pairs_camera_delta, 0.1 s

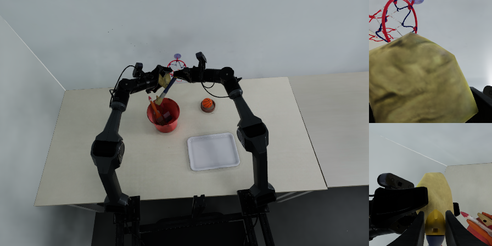R -31 -219 945, -93 -12 36, 35 8 93, 20. L -90 -214 972, 68 -35 64, 43 -52 -74, 85. Camera 1071, -2 -47 -88

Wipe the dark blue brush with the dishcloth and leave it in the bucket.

R: position x=+0 y=-2 z=+0 rotation rx=+0.3 ry=+0.0 rz=+0.7 grip=-10 | L: position x=-7 y=+21 z=+1 rotation rx=+0.5 ry=+0.8 rz=+1.2 grip=-15
